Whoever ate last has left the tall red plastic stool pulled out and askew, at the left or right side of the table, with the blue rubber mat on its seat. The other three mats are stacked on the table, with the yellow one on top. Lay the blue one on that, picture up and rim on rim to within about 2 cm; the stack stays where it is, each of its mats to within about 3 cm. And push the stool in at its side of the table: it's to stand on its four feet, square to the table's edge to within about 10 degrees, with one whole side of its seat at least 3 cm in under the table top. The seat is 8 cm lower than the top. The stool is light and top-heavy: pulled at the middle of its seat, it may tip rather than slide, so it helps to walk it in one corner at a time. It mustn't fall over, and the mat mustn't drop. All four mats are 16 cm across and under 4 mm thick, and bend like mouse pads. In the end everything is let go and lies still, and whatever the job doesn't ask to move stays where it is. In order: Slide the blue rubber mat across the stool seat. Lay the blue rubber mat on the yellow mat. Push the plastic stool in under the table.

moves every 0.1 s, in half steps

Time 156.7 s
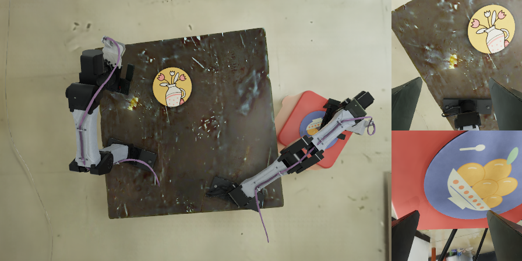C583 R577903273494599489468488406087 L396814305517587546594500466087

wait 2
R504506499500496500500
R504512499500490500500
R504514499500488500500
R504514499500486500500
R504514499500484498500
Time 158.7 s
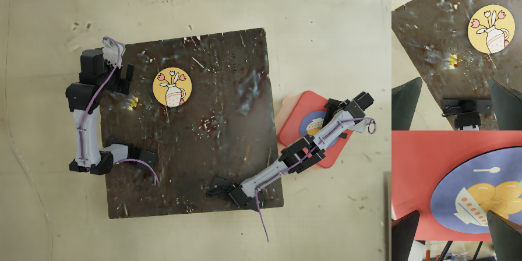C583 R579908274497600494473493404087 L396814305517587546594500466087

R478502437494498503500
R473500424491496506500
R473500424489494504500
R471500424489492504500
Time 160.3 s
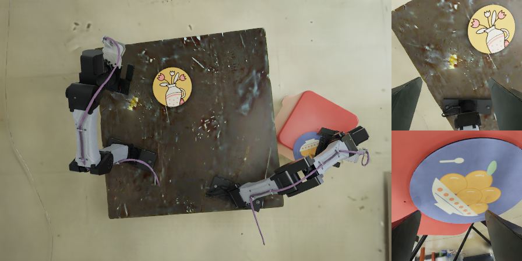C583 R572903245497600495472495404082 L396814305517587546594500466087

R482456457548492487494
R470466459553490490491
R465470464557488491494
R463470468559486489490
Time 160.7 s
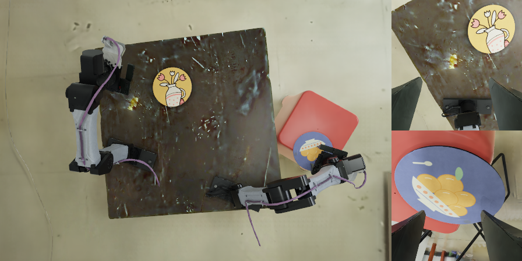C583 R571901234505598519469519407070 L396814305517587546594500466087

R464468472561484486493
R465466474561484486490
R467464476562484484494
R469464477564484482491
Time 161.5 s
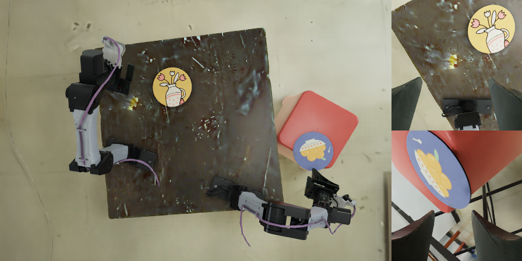C583 R567898218518573566474568431047 L396814305517587546594500466087

R472504503543484482500
R475506509533486483500
R480498512526488485500
R485498515520492488500
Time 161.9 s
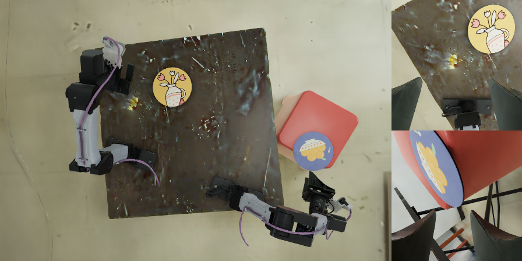C583 R565901216519563575480577440044 L396814305517587546594500466087

R487502517515494491500
R485504517513494495500
R481506516512494498500
R483508516511496496500
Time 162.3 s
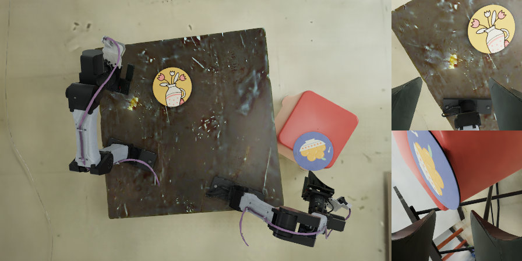C583 R565903217519562576481578441044 L396814305517587546594500466087

R487504515509496494500
R483498516510496498500
R483492516510496500500
R485492515510496498500
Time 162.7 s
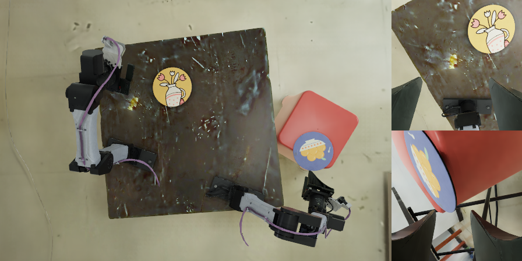C583 R565905217519562576482578441044 L396814305517587546594500466087

R485490515510496498500
R485490515510496498500
R486492513510496498500
R492492510507498497500
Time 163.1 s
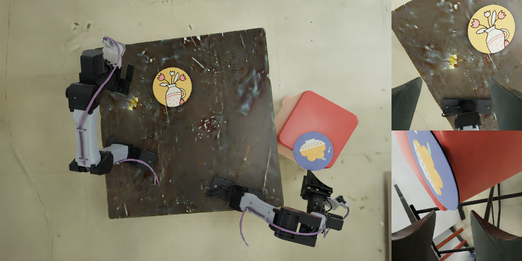C583 R564904218519559578482580443044 L396814305517587546594500466087

R497494505
R498496502
hold
hold
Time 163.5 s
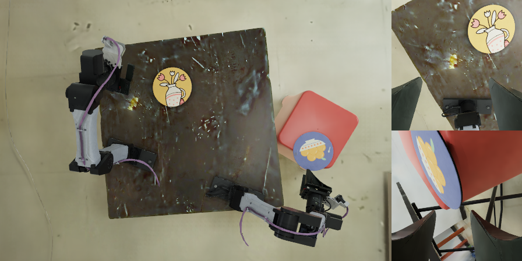C583 R563904219519558580483582445044 L396814305517587546594500466087

hold
R504512522
R506526544
R501530557499500506488
R490534563501502516488
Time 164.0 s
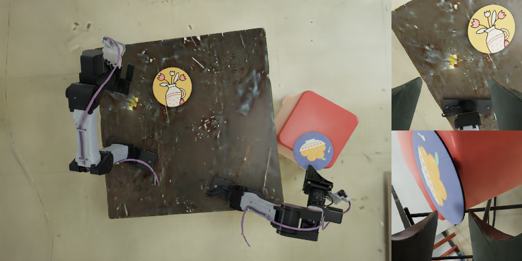C583 R566907224522557579492582443036 L396814305517587546594500466087

R487524539502506520475
R487514519500508520481
R493500503499506515476
R496494501498504511486
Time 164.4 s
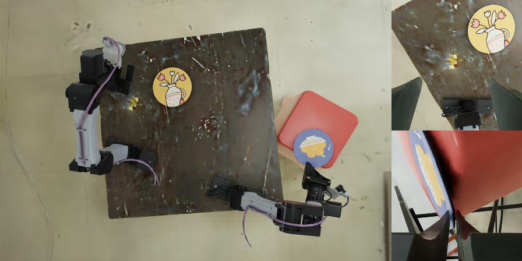C583 R565907228520555581487584447006 L396814305517587546594500466087

R498488500495502507493
R499490496489502506500
R504474499486502503500
R509456506488502500500
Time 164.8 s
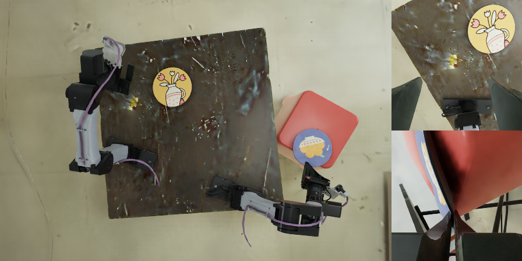C583 R564904229518556581484583447003 L396814305517587546594500466087

R514420520491502498498
R513396528494502499498
R513378534494504501498
R515368536494504499498
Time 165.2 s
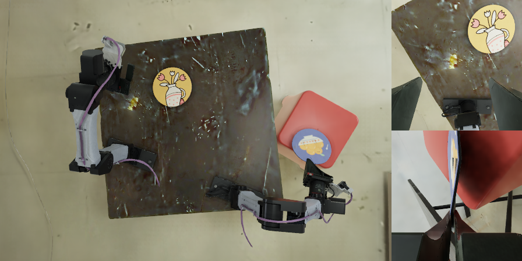C583 R562889233516557580484582445003 L396814305517587546594500466087

R519362537495506497498
R521358537495506495498
R517358537497508496498
R513360538497506496498
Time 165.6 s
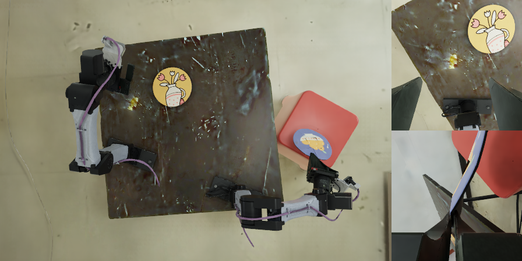C583 R563868240516558580484581444003 L396814305517587546594500466087

R512380532497508496498
R513396526497508494498
R511432514495508497498
R511458506495506497498
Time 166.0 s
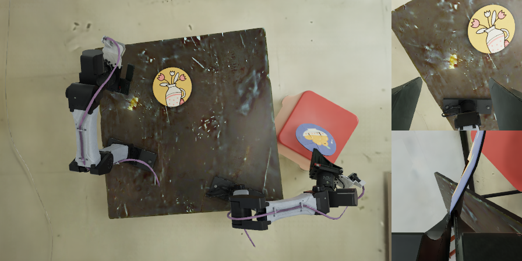C583 R563855243517558580484582444003 L396814305517587546594500466087

R511476502495506497498
R511478502497504496498
R511478502497504496498
R511478502497504494498
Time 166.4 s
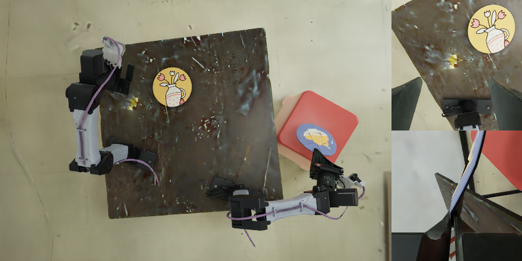C583 R563854243517559579483581444003 L396814305517587546594500466087

R509480502
R504486501
R502492500
hold
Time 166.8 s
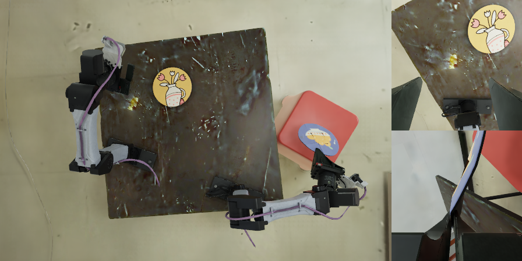C583 R564852244520559578484581443003 L396814305517587546594500466087

hold
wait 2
R470496522500486500498
R439494544500472500498
R401490570502454498498
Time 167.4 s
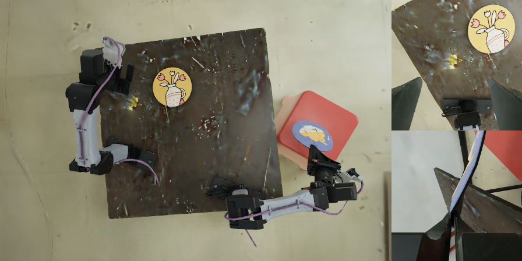C583 R558852248511560579486580441003 L396814305517587546594500466087

R379490582503444495498
R364490587505438495498
R356494587506434497498
R349498582504432501498
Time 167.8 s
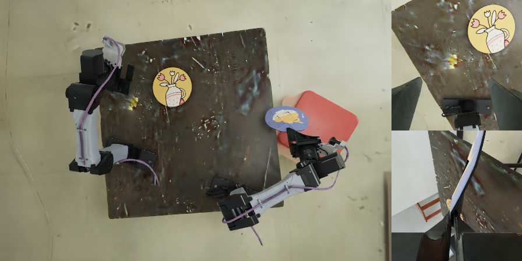C583 R535849264485560578509580440003 L396814305517587546594500466087

R348500578502432502498
R351498573504434501498
R355496572504436501498
R355502571503440504498
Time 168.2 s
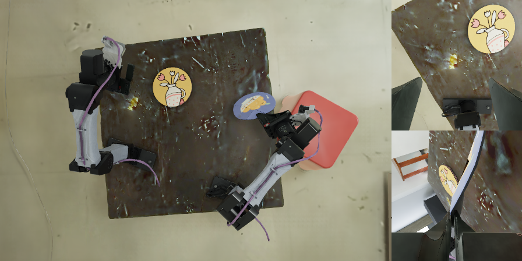C583 R509847277457560568532580450003 L396814305517587546594500466087

R352510569499440506498
R352512565497444507498
R354514565497448507498
R351514561497452505498
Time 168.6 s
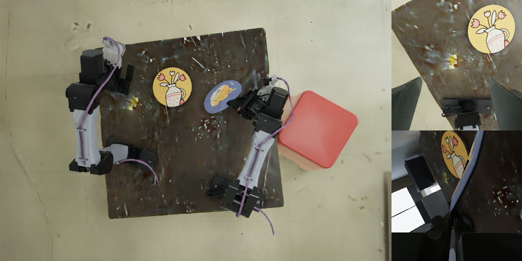C583 R482847287436559549547581465003 L396814305517587546594500466087

R350516557495456505498
R349520553494458503498
R349524551493460503498
R350528547492462502498
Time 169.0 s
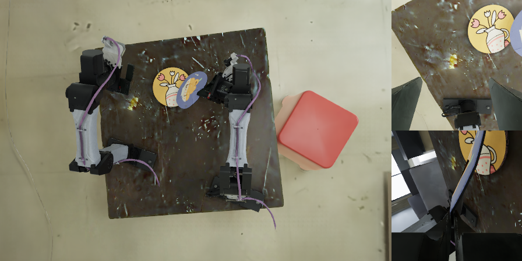C583 R455846296424558530554582479003 L396814305517587546594500466087

R349530543494466501498
R368538535492470500498
R386544530492474500498
R437572520491486498498
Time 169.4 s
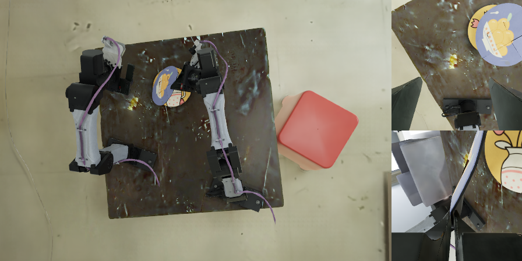C583 R432848301419557515557582491003 L396814305517587546594500466087

R478596512491496498498
R521606504491500498498
R547616491487502496498
R559624489485502497498
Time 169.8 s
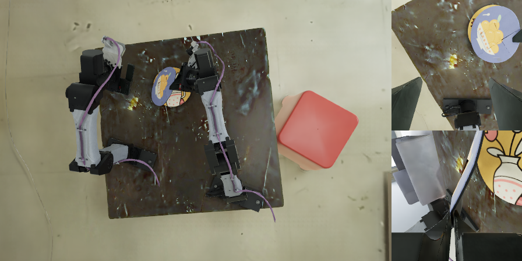C583 R432857301420558514557582491003 L396814305517587546594500466087

R563622490489500498498
R552622486492498500498
R542628484492496500498
R531620480490496500498
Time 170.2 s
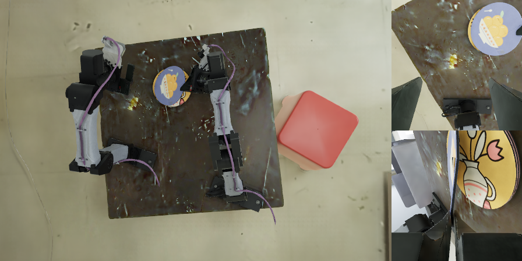C583 R439870302420559515558581490003 L396814305517587546594500466087

R525608479490496502498
R519578480492496502498
R513558481490496502498
R511546484490496502498
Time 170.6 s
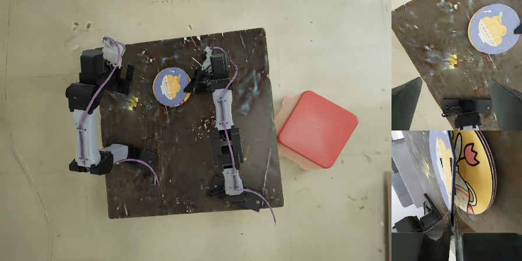C583 R441876301421559515558581491003 L396814305517587546594500466087

R509544484490498502498
R509542484490498502498
R509540484490498502498
R509536484492498502498
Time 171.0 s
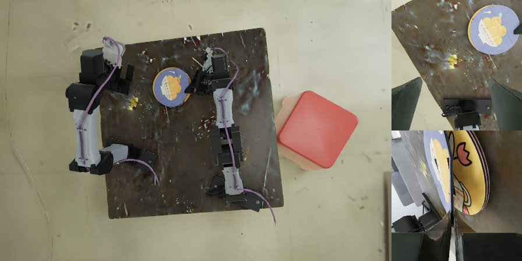C583 R441879300420559513558581489003 L396814305517587546594500466087

R506526487494500501498
R501512494
R500504498
hold
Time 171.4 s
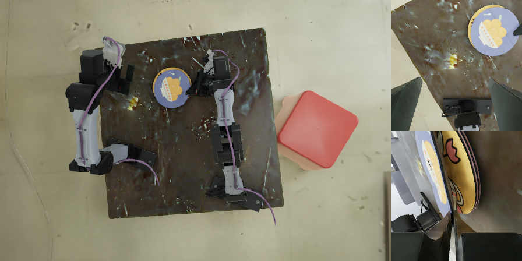C583 R442881299420559512557581488003 L396814305517587546594500466087

hold
R500502500500500500514
R500502498500500500511
R500502500500500500507
hold
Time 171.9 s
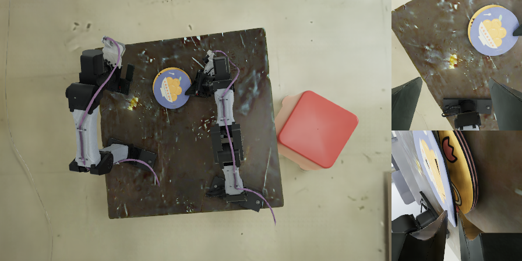C583 R442882299420559511558581488013 L396814305517587546594500466087

R498496502
R498496502
R502496502500500500511
R506496501500500500511
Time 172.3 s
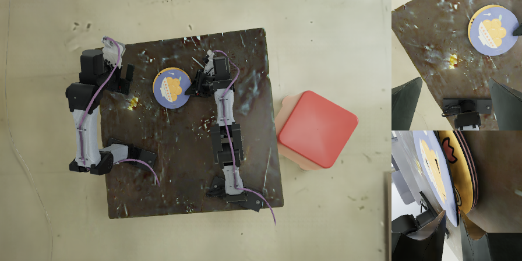C583 R442882299420559511558581488021 L396814305517587546594500466087

R528494497500500500507
R548492495
R560470495
R558450497506498501500
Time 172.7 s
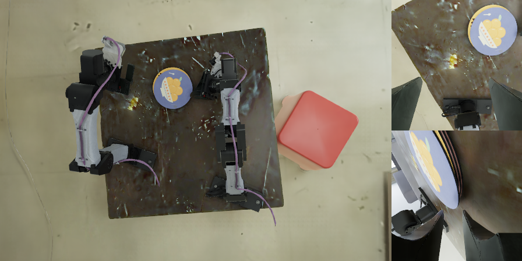C583 R449883296420560509558580482024 L396814305517587546594500466087

R551406502513496502500
R547362511519496503500
R583368511526516489500
R621390505532536476500
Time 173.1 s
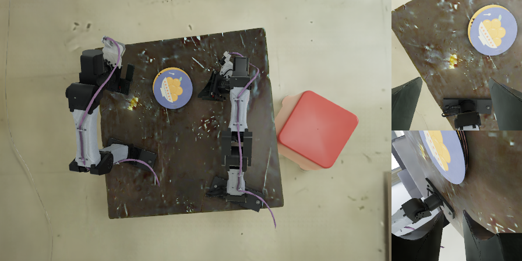C583 R460870295421560512557579480024 L396814305517587546594500466087

R654432485524552465500
R670472472511558461500
R670496463498562460493
R672502463492564461493
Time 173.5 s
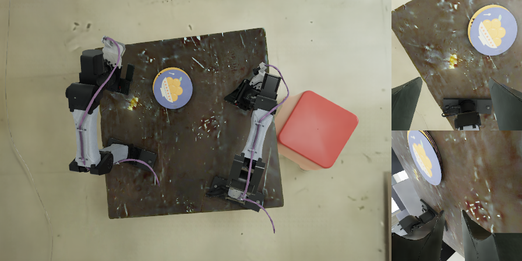C583 R486865290439570537562571467020 L396814305517587546594500466087

R673498465492568459487
R676496464492568459491
R676498460490570459488
R677502458486570460494
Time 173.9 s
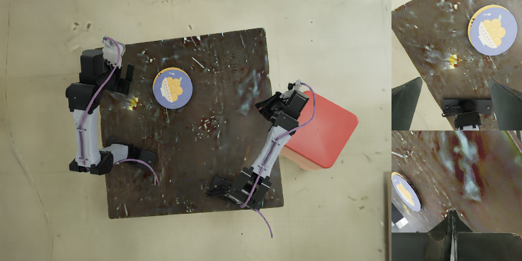C583 R514867285469580551558558443000 L396814305517587546594500466087

R675504456483570463500
R677504454481570463500
R681504455479570463500
R686504458479570463500
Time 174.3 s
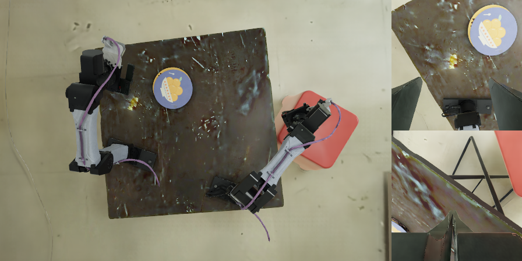C583 R541870278499588548542544421000 L396814305517587546594500466087

R690508462475566466500
R689512456472564469500
R689512454470560469500
R686512450470560469500
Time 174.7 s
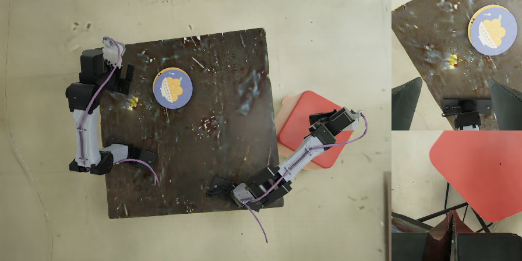C583 R569875273522591534522529407000 L396814305517587546594500466087

R686512448468558471500
R683514445466556474500
R683516443465554474500
R680516441465552474500
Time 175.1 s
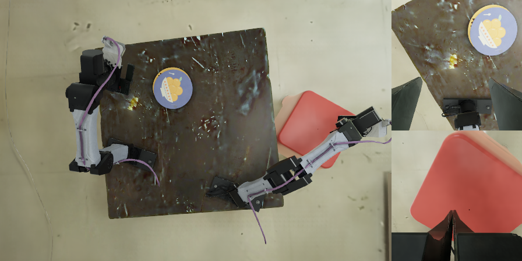C583 R596881267536593511500512401000 L396814305517587546594500466087

R664540444467546476500
R649562447471542477500
R596584457478530482500
R552594466483520487500
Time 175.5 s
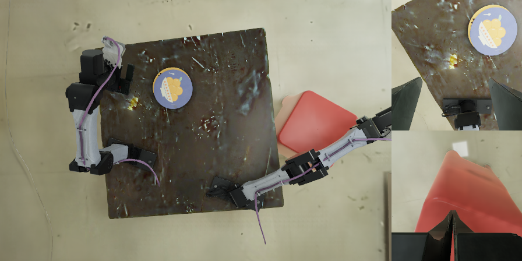C583 R617895262543590495486501401000 L396814305517587546594500466087

R524568477490514490500
R508552480491512496500
R503532481491510498500
R505516483491510496500
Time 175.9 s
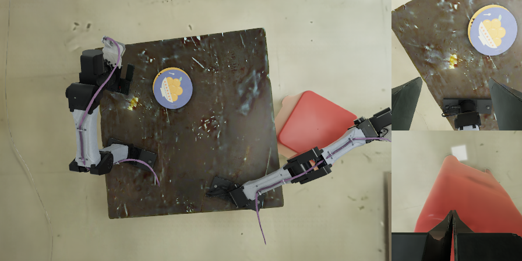C583 R618904261545589493484500401000 L396814305517587546594500466087

R505506483493510495500
R507502484493510495500
R505502485493508495500
R505500485493508495500
